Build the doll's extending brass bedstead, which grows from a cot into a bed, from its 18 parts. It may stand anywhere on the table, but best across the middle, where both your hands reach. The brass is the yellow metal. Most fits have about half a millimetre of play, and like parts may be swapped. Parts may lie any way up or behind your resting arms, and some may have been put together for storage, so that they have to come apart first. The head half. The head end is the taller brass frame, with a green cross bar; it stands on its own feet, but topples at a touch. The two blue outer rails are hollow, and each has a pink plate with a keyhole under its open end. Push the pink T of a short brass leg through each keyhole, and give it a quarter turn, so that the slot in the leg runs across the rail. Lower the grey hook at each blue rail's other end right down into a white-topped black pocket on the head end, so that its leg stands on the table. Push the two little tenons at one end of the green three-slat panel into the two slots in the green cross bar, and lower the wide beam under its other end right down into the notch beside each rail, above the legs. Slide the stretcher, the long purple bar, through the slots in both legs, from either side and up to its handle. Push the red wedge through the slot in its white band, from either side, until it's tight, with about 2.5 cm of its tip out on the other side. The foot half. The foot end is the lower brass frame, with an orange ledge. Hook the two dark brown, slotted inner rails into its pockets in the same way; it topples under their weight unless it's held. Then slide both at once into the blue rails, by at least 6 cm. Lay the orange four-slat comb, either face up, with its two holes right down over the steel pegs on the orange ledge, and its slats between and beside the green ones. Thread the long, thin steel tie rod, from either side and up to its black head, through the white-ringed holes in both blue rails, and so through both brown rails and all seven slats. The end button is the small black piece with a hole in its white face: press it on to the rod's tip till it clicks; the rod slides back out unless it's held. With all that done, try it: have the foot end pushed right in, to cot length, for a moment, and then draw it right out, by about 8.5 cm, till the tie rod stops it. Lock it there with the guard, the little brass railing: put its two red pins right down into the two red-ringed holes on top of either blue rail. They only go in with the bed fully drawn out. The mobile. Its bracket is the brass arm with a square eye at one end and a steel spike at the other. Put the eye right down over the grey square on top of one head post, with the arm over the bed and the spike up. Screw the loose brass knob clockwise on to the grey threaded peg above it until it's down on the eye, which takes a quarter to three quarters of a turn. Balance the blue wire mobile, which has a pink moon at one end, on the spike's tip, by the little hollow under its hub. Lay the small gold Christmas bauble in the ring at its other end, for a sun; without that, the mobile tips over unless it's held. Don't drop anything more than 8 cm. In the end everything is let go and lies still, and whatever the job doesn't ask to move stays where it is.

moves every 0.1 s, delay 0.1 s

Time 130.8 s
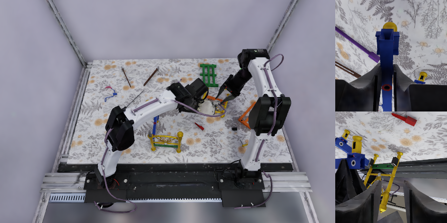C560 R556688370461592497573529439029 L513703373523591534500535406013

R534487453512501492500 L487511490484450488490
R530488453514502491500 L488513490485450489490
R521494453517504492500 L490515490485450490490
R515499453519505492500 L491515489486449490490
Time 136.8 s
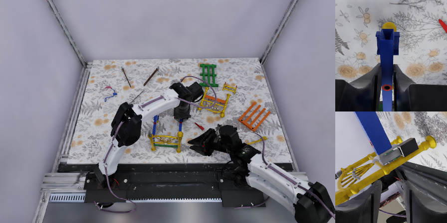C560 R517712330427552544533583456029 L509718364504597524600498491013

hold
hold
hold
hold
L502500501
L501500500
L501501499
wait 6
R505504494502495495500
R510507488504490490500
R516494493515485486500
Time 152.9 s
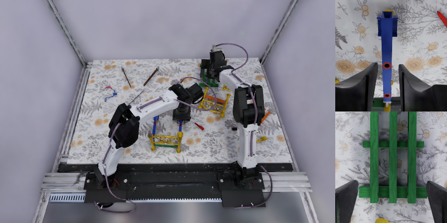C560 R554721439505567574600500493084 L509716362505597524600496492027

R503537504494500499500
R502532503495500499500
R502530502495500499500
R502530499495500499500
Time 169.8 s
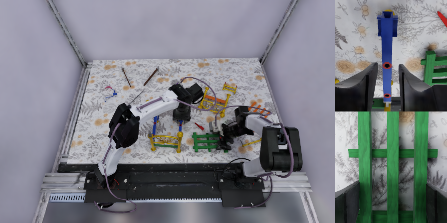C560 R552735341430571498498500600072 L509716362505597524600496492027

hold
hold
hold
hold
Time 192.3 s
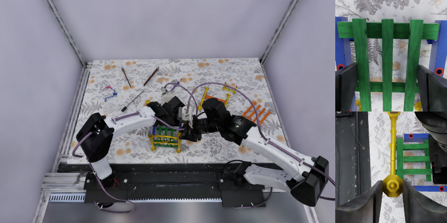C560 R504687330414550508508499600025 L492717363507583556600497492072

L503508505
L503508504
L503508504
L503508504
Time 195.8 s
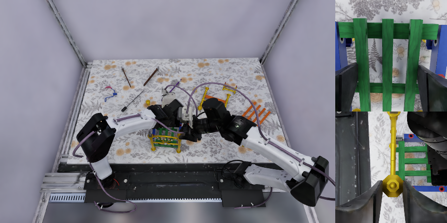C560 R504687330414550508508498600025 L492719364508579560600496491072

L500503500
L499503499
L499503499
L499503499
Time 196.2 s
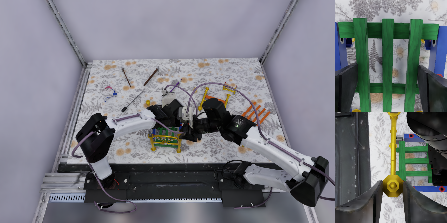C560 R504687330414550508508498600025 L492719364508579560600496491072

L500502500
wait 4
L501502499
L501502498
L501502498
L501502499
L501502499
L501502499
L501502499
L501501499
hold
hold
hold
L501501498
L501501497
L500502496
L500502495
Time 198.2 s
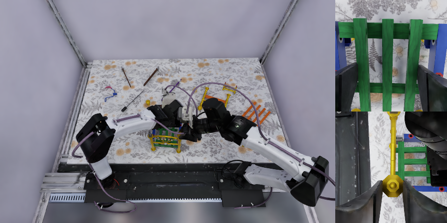C560 R504687330414550508508498600025 L493719363509579560599496491072

L498502494
L497502493
L496502492
L496502491
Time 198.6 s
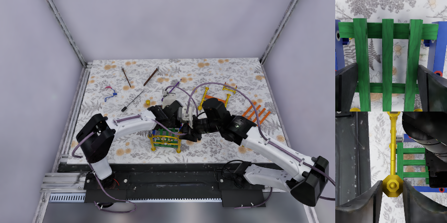C560 R504687330414550508508498600025 L493719363509579560600496491072

L497501492
L497501492
L497501493
L497501493
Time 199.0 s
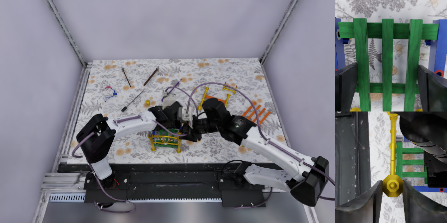C560 R504687330414550508508498600025 L493719363508579561600497491072

L497501493
L497501493
L497500493
L498500494
L499499496
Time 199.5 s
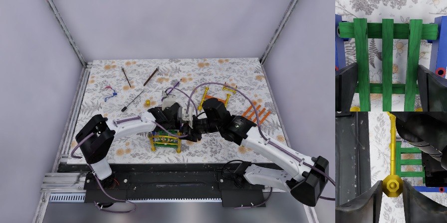C560 R504687330414550507508498600025 L492720362508579561600497491072

L499499497
L499499497
L499499497
L500499498
hold
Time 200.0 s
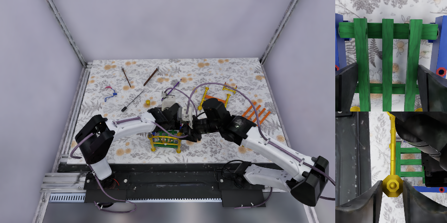C560 R504687330414550507507498600025 L492720361507579561600497492072

hold
L501498500
L501498501
L501497501
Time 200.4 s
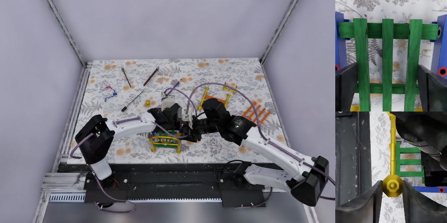C560 R504687329414550507507498600025 L492720361507580560600497492072

L501497502
L501498502
L500499503500500500490
L500501502498500501490
L500504502496500501490
L501506502494500501490
L501508502493500501490
L503508502493501501490
L503508503493501501490
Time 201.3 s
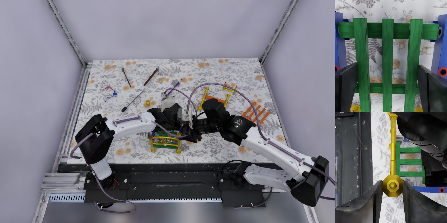C560 R504687329413550506507499600025 L492721360507582557600496492072

L503507503494501501490
L503507503495500501490
L503506503496500501490
L503507503497500501490
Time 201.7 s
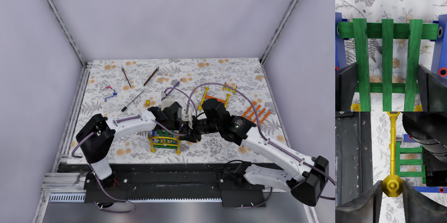C560 R504687329413550506507499600025 L492721360507584554600496492072

L503506503
L502504503
L501502503
L501501503
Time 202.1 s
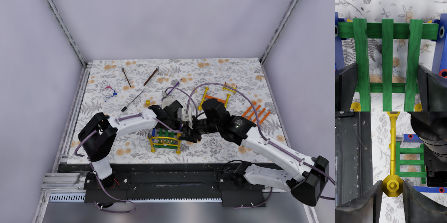C560 R504687329413550506507499600025 L492722360507585552600496492072

L501501503
L501501503
L501501503
L500500503
L500500503
L500500503
L500500503
L500500502
L500500502
L500500502
hold
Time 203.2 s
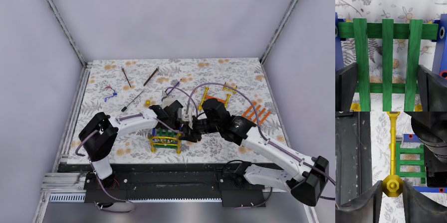C560 R504687329414550507507498600025 L492723360507585552600497492072

hold
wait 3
R500500500499500500516 L500500500500500500514
R500500500499500500516 L500500501500500500514
R500500499499500500515 L500500500500500500513
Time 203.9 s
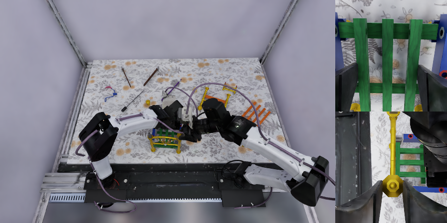C560 R505687331414550510509495599038 L493722361508584554600496492083

R498500493497498501500 L498501498
R498500490496497501500 L495502496
R498500491496497501500 L495502496498500502500
R498500491496497501500 L495502496498501502500
R498500492496497501500 L495502496498500502500
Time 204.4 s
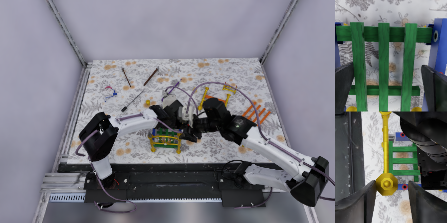C560 R505687332414550511510495599040 L493722362508584554600495492084

R499500493496498501500 L496502496
R502501494496498500500 L495502494498500502500
R504503495496499499500 L496501493498500502500
R512501492497498497500 L495495489498500502500
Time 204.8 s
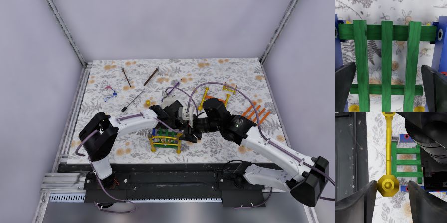C560 R504687330413549508507497600040 L492722361507585553600497493084

R520499489497497496500 L494488485498500502500
R529488502502500500500 L493478482498501503500
R533475515508502505500 L493468481499502502500
R538483542513513508500 L481455492501507506500
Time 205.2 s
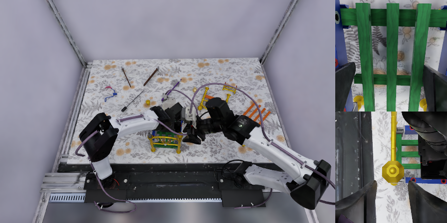C560 R511686331414550509510500600040 L490723355502587549600502491084

R540497560515523509500 L470446503502512510500
R543526562511529505500 L446443513501514516500
R545550558506532502500 L427444518499514520500
R548559550502532500500 L423440507498508517500
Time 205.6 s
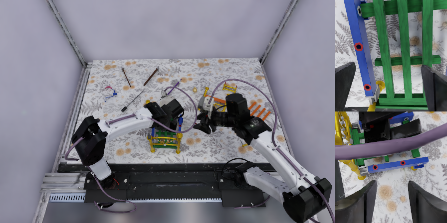C560 R525692347417544535535493593040 L479711356497588548598513482084

R551558547502534500500 L429434493497502512500
R550558538503531499500 L463426472501496499500
R546562529503527499500 L490421458505490489500
R534559513499519498500 L516429452507490480500
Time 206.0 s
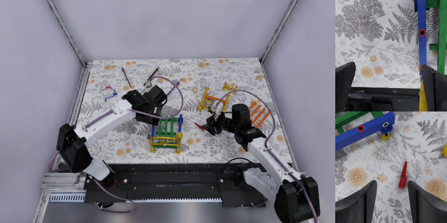C560 R539714355431547555561497579040 L464693353492588547597518484084

R525554501496514497500 L530439451507490476500
R513528501499508498500 L522461465504492481500
R508510505502505499500 L512476479503493487500
R506500508504504499500 L502486493502494493500
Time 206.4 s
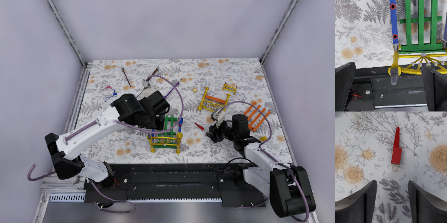C560 R544728353437552558568501574040 L473680340506586551599501487084

R506499508503504499500 L499488499502496495500
R505501505502503498500 L499487501503497495500
R506503503501503498500 L499487502503498496500
R505503502500503498500 L500487501503499496500
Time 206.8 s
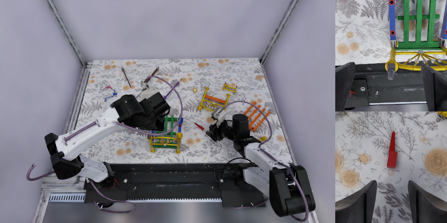C560 R544727355438550560569498572040 L473680339505586550600500491084

R504503501 L500487502503499496500
R502503500 L500487502503499496500
R501502500 L500490501503499497500
L499494501
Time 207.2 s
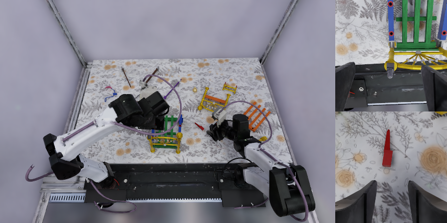C560 R545728355440551561570498571040 L473677340507585553600497492084

hold
hold
L501502500
L501502500
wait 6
R500495509503505501500
R500491518506510502500
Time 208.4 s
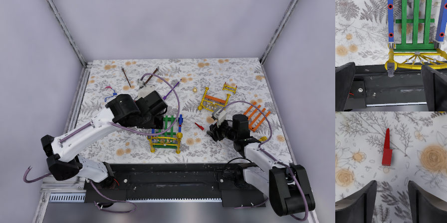C560 R545728355440551562571498571040 L472676340507584553600497492084

R491497521506512503500
R484503519504511503500
R483506514503509503500
R487504514503507502500
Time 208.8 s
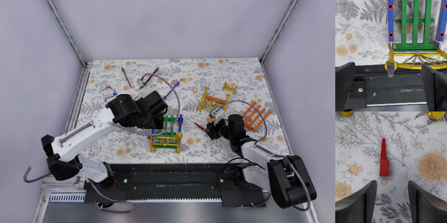C560 R541730358444551565575498566040 L473677340507584553600497492084

R490499514504506502500
R490500512503504501500
R490500510503502501500
R494496510503502501500
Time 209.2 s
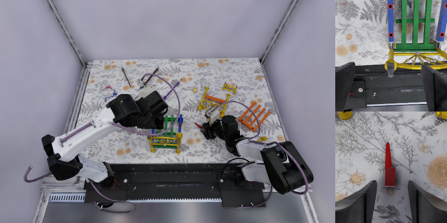C560 R538734360446551566577499564040 L473677340507584553600497492084

R495496510503502501500
R495496510503501501500
R494498510502501501500
R493499510501500500500
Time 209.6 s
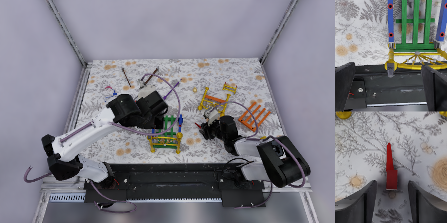C560 R537735360446552566577499564040 L473677340507584553600497492084

R494497509
R495497507
R496497506
R497497505
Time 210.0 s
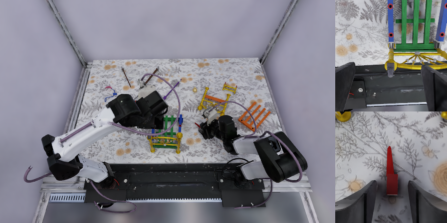C560 R537735361446551567577498564040 L473677340507584553600497492084

R497497505
R497498505
R497497505
R498497504
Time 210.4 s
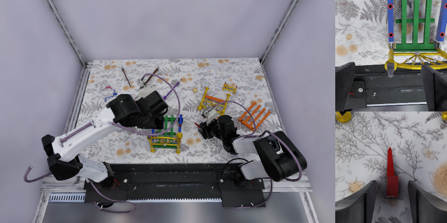C560 R536735362446551566577499564040 L473677340507584553600497492084

R500498502
R500498502
R500498501
R500498501
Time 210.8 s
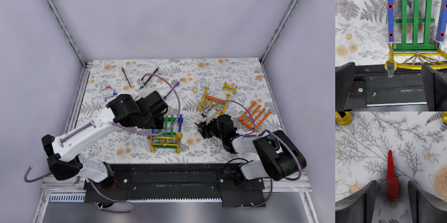C560 R536735362446551567577499564040 L473677340507584553600497492084

R500498501
R500498501
R500498501
R500498501
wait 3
R500499501500500500460
R500499501500500500460
R500499500500500500473
R500499500500500500488
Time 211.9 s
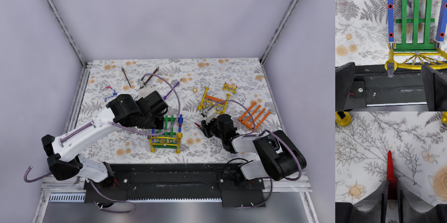C560 R535735362446551567577499564012 L473677340507584553600497492084

R500499500500500500488
R500500500500500500488
hold
hold
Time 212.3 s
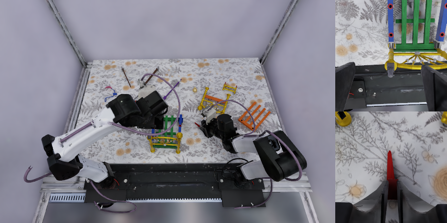C560 R536735362446552566577499564012 L473677340507584553600497492084

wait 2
R502503497498500499490
R503506493495500498490
R503499491494500498490
R503492490494499498490
R494476496494495497490
R485464503495491497490
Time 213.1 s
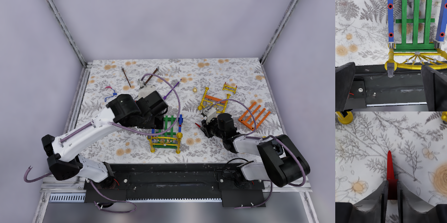C560 R535729363446553565577499564012 L473677340507585553600497492084

R466454514496484497490
R453451518496478496490
R439458518494472495490
R433467518493470494490
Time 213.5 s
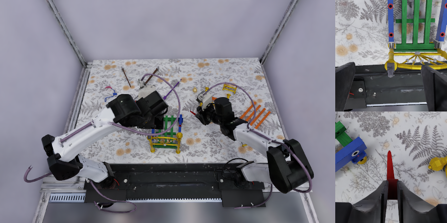C560 R523709373438550560567496574013 L473677340507585553600497492084

R428480514492468494490
R425487510493467494490
R420496506494465495490
R416501504495464496490
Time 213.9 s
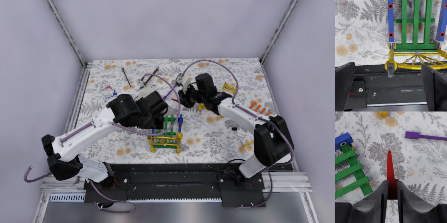C560 R499698383425554539544495590013 L473677340507585553600497492084

R414512498495464498490
R414521494495464499490
R417534485495465500490
R419541480496465500490
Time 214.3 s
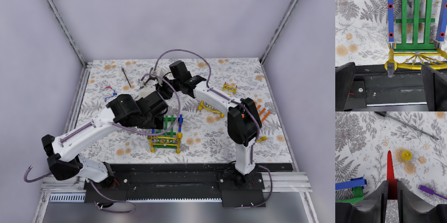C560 R468700388416553511510495599013 L473677340507585553600497492084

R424551473497467502490
R428556470498468503490
R443565468497473502490
R454569470497477502490
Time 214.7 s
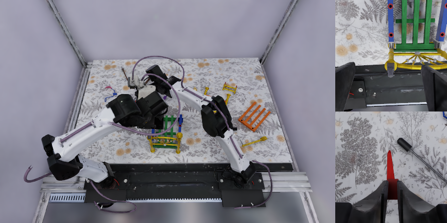C560 R446716383415551489484494599013 L473677340507585553600497492084

R475557474496484500490
R489540481495489500490
R496517488497493501490
R497503491498494503490
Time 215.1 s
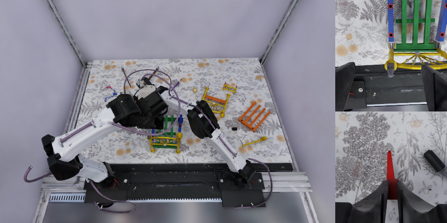C560 R442729379418553481476498597013 L473677340507585553600497492084

R497500492499495503490
R498502493498495502490
R498502493498495502490
R498502493498496502490
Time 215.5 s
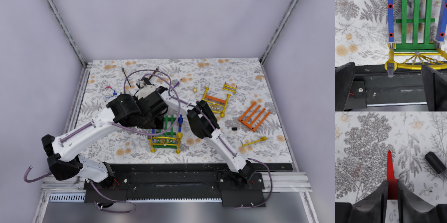C560 R441728379417552480475497597013 L473677340507585553600497492084

R500506492498496501490
R501509494497497500490
R502510496
R502510497
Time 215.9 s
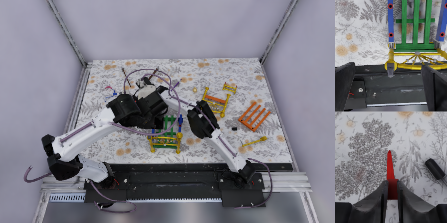C560 R440728377417550476471498596013 L473677340507585553600497492084

R502508498
R502504499
hold
hold
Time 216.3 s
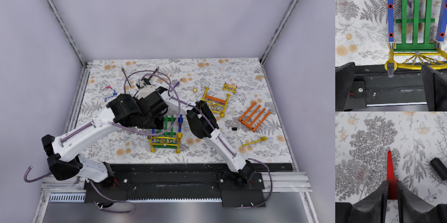C560 R441729377417550476471499596013 L473677340507585553600497492084

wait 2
R502502501500501500490
R503501504500502501490
R503503505500502504490
R500500506500502507490
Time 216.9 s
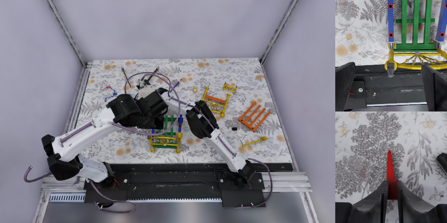C560 R442733376418552474471502596013 L473677340507585553600497492084

R499493508501502509490
R498488510501502509490
R499491509502503507490
R499492509502503505490
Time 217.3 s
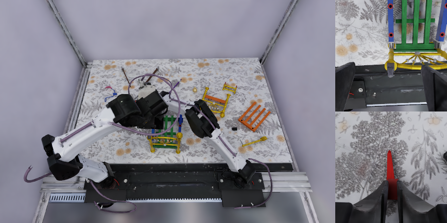C560 R442736376415544472470501595012 L473677340507585553600497492084

R500494508501504503490
R501496508501504502490
R501496508501504501490
R502497508501504500490
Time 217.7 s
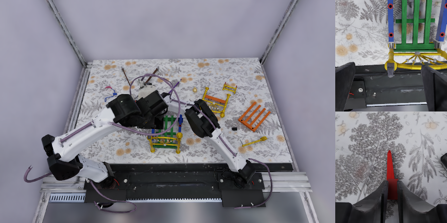C560 R441735376413541472469499595013 L473677340507585553600497492084

R503497507501504498490
R503497507501504498490
R503497507501504498490
R503497507501504498490
R503497507501504498490
R503497507501504498490
R503497506501504499490
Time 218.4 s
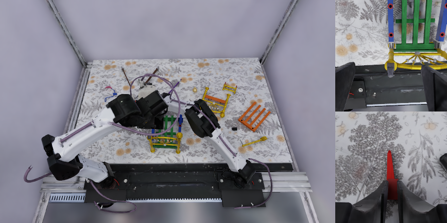C560 R441735376413541473470499596013 L473677340507585553600497492084

R503497505
R502497504
R500497503
R499497501
